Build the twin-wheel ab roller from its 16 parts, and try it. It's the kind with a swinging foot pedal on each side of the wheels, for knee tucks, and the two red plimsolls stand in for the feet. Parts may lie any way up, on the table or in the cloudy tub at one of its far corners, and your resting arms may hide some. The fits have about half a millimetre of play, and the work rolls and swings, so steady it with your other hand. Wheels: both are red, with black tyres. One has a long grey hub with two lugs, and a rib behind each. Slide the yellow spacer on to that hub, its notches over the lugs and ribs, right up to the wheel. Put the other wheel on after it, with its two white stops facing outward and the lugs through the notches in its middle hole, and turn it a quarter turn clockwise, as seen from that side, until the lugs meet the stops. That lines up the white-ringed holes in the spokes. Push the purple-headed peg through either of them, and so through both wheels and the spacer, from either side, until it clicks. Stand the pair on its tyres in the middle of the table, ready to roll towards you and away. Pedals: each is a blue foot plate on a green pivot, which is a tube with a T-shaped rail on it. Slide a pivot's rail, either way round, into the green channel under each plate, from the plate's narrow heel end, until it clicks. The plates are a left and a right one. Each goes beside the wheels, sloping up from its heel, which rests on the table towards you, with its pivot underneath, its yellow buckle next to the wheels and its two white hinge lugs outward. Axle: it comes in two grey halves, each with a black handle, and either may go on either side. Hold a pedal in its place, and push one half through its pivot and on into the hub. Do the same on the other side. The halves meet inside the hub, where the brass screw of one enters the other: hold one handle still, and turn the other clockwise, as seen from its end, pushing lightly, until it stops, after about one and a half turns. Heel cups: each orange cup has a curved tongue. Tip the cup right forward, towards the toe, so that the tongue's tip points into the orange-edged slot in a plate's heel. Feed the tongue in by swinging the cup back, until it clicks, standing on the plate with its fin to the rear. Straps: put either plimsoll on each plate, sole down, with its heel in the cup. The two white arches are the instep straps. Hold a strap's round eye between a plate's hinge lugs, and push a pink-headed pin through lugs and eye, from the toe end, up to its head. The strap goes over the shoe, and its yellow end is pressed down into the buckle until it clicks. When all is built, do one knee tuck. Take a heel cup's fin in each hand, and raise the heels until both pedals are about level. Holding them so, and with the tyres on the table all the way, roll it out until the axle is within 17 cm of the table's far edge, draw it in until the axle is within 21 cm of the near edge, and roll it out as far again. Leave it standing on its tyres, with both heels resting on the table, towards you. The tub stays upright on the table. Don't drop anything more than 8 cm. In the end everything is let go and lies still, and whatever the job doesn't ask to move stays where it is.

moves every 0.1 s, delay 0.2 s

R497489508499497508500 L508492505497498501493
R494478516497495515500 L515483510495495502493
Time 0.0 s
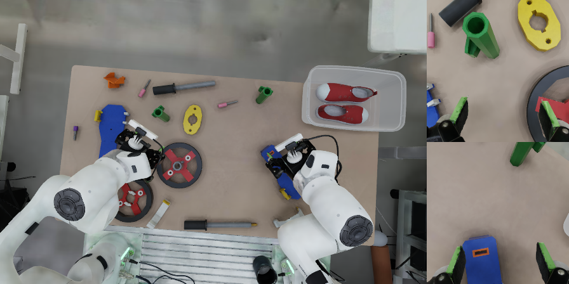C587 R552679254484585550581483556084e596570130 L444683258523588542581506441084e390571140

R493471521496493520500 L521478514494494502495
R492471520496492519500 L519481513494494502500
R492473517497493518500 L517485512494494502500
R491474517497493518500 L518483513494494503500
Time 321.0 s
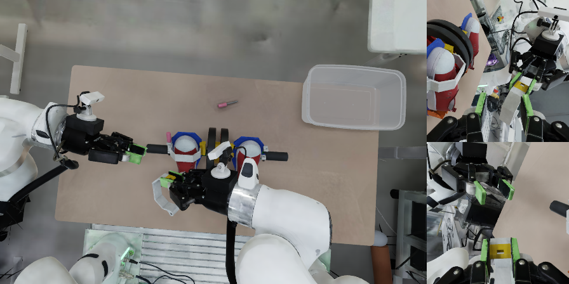C587 R468628232408536516539580545027e600570141 L454630243594515470501409459042e378573152

R505481511508490512490 L502483489513512495500
R505481512508490511490 L501483489513511494500
R501489507504495506490 L500491494507506496500
R499497503
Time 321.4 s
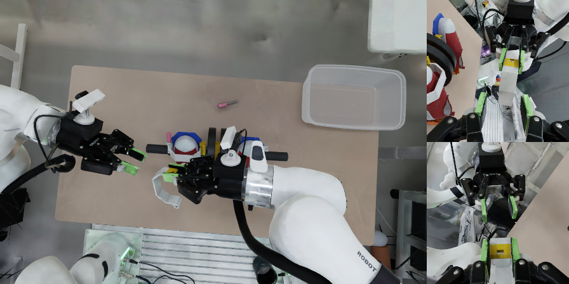C587 R471619236402518505518579559027e601571143 L455622238589514456484420442042e380573154

R497500498
hold
hold
hold
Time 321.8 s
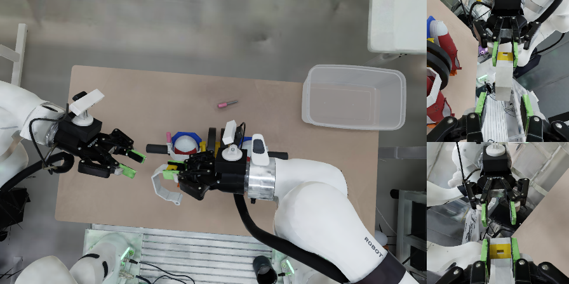C587 R470619237402517505517578560027e600571144 L455622237588514456483421441042e381573155

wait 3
L508501497501501500500
L514502494
L514503495500501501500
L508502496
L505500497
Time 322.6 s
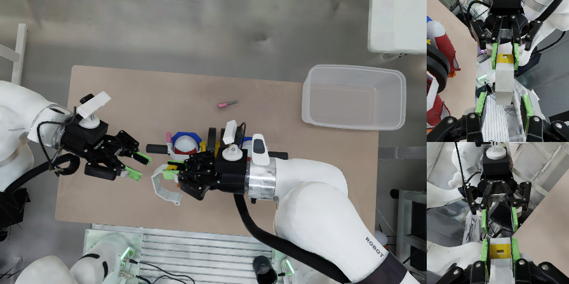C587 R470619237402517505517579559027e600571144 L459623236588515454482422441042e381573155

L507501496
L506501498
L505501498
L505501498
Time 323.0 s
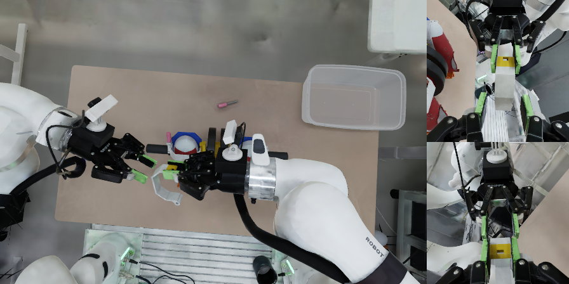C587 R470619237402517505517579559027e600571144 L461623234588515454482421441042e380573154

L507501497
L505500497
L502500498500500500460
L500500500500500500460
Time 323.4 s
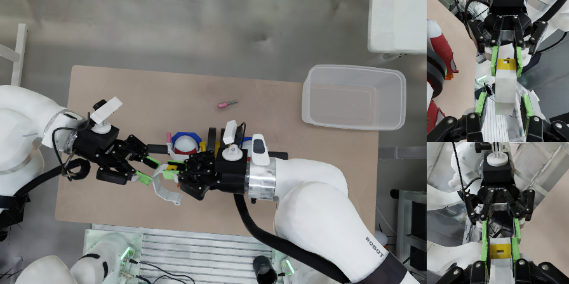C587 R470619237402517505517579559027e600571144 L464623233588515454482421441042e380573153

L500501501500500500461
L500500501500500500470
L500500501500500500474
L500500501500500500474
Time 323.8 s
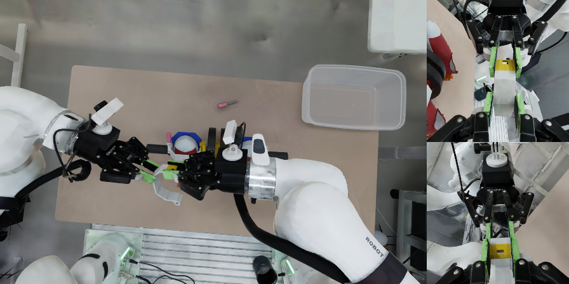C587 R470619237402517505517579559027e600571144 L464623233588515454482421441026e380573153

L500500501500500500474
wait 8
R500500500500500500514
R500500500500500500512
R500500500500500500512
R501501501500500500505
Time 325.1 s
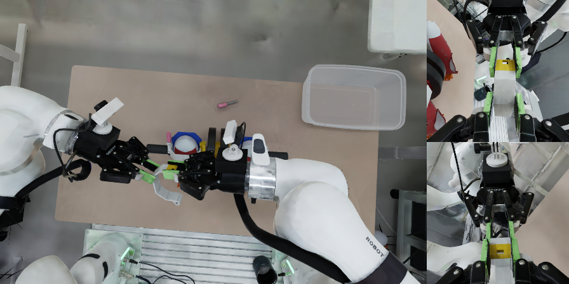C587 R470619237402517505516579560034e600571144 L464623234588515455483421441026e380573153

L501500498
hold
hold
hold
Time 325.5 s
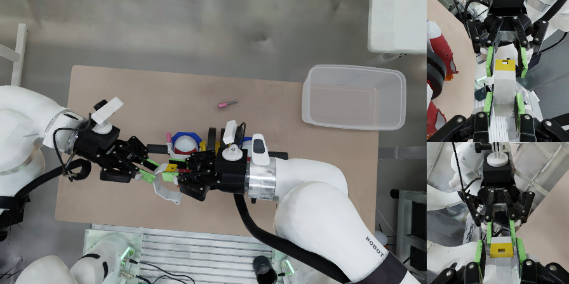C587 R470619237402517505516579559039e601571143 L464623233588515454482421441026e380573153

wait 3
R508498499
R515497499
R514497498
R511497498500500500491
R508499498500500499491
R510498498500500499493
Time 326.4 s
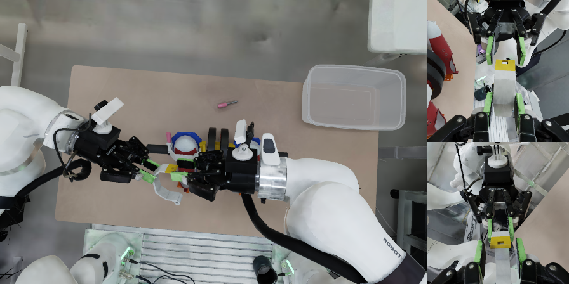C587 R475618237401516505516579560036e605571143 L464623233588515454482421441026e380573153

R510498498
R507499498
R506499498
R507498498
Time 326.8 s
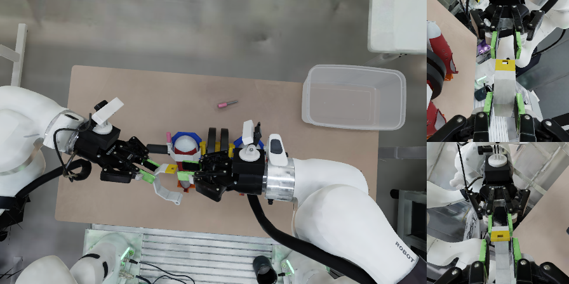C587 R479617237402517505516578560029e608571142 L464623233588515454482422441026e380573153

R508499499
R504499499
hold
hold
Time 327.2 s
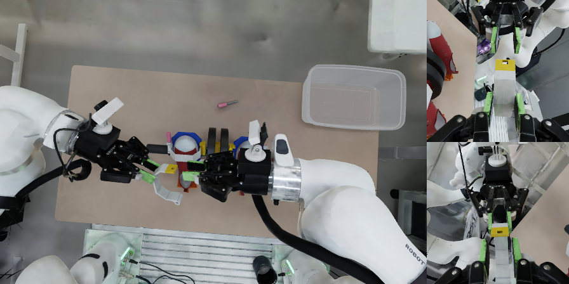C587 R481617237402517505516578560029e610572141 L464623233588515454482422441026e380573153

hold
hold
R503506507494506497500 L500500500487498508490
R507511515488511495500 L500500500473496515490
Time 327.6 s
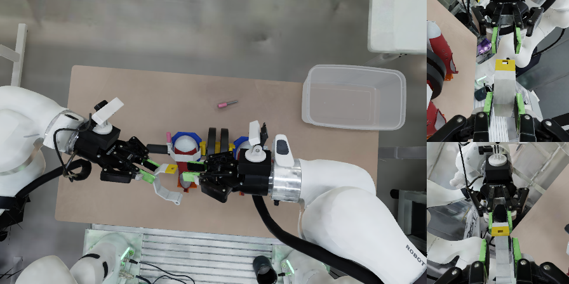C587 R481617237402517505516578560029e610572141 L464623233588515454482422441026e380573153

R507514517487512493500 L500499501470495517490
R507514517487511493500 L500499501470495516490
R507514519486512493500 L500499501470495516490
R507513518486512493500 L500499501470495516490
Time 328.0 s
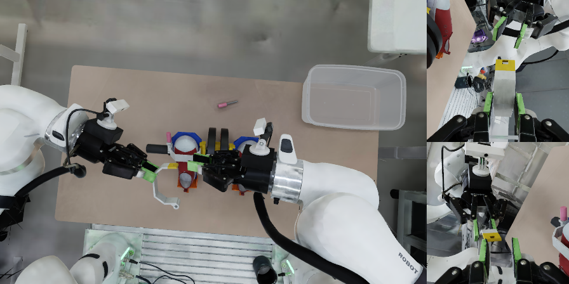C587 R485622244406528517533586540029e608571141 L464623233588515454507402481026e380573153

R507513518487511493500 L503498506482490512490
R507513518487511493500 L507497509494485508490
R507515518487512493500 L507496508496482507490
R507515517487512493500 L506498505496483506490
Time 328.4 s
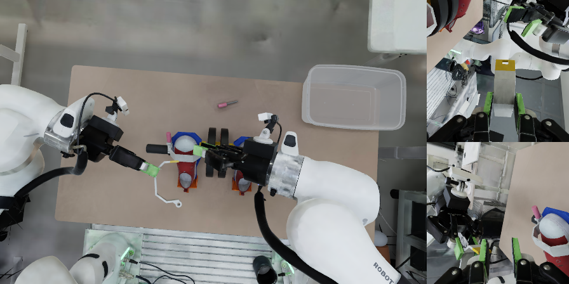C587 R488628252413542526546587515029e602571141 L465623236591519464524404512026e378573150

R507516517487512493500 L507500509496483506490
R508517519486512493500 L509498509496482507490
R507519518486512493500 L508498508496482507490
R506519518487511493500 L507498506496483507490
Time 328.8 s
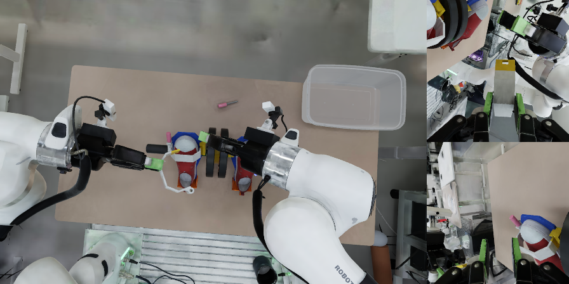C587 R491635259423556532555583488029e595571142 L468622240596526487529408525026e369574138

R507521518487511493500 L507500505496483506490
R508522518486511493500 L506501504496483506490
R508524517486512493500 L506502501496483506490
R507524518487512493500 L506502500496483507490
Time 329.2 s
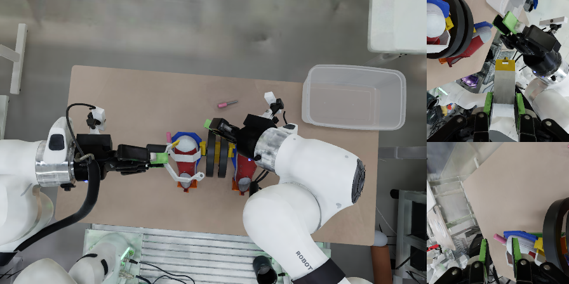C587 R494645267435570531559571462029e587572146 L470621242593535510529412538026e367576128

R507526518487511493500 L506503499496482507490
R507527519486511493500 L506505497496482507490
R508528518486511493500 L505506495496483507490
R507528518487511493500 L505506493495484507490
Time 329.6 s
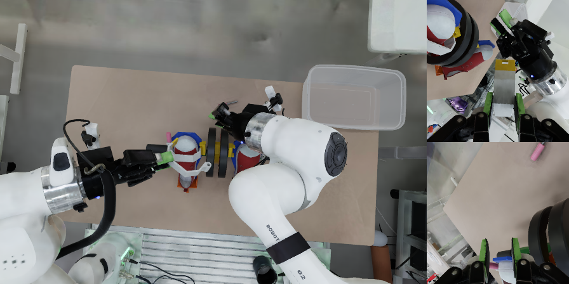C587 R498656274448582526556555438029e577575152 L473622242584545531526418551026e369577119

R504517511493507496500 L502504496497490504490
R504516511493507496500 L502505495497490504490
R506522511489510496500 L502507493496486505490
R505520513491506495500 L504505492498490505490
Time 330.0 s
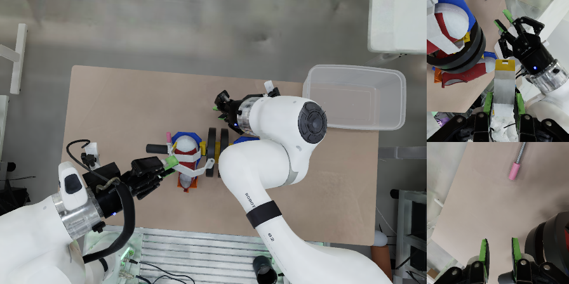C587 R500666279458588520550542424029e567581159 L474624240573552543521422559026e374579111

R503520514492506496500 L503505491497490505490
R504521512489510496500 L501507493495486505490
R506518511492506496500 L504506492497489505490
R502518513493505496500 L502505492498490504490
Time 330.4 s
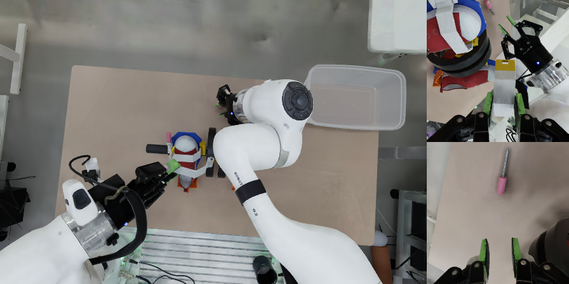C587 R503676284467594511541525413029e560587165 L475626237560560553515427566026e381581103

R501515508492507497500 L500506494496490504490
R505519512491507496500 L503507492497489505490
R502511509495504498500 L503502495498494503490
R498505505496503499500 L501502497498495502490
